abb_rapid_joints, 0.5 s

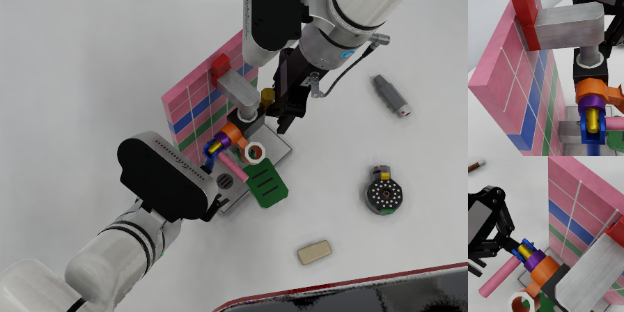R joints 71 90 -137 -54 92 66 -41, 407 -47 189, 4 30 -95, 98 -17 -1, 17. L joints -6 -111 130 110 -9 -52 0, 337 59 150, 56 -39 -73, -70 -70 -17, 0. Camera 100 55 831, 35 -6 -93, -16 -99 0
T_ROB_R: MoveAbsJ [70.7,90.3,-137.3,-54.3,92.1,66.1,-41.3], vmax, fine, tool0;
T_ROB_R: g_MoveTo 16.5;
T_ROB_L: MoveAbsJ [-6.0,-110.8,130.3,109.7,-8.8,-52.4,0.4], vmax, fine, tool0;
T_ROB_L: g_MoveTo 0.0;

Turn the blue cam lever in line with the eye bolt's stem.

T_ROB_R: g_MoveTo 0.0;
T_ROB_L: MoveAbsJ [-7.6,-110.9,130.9,108.3,-8.2,-51.8,-0.7], vmax, fine, tool0;
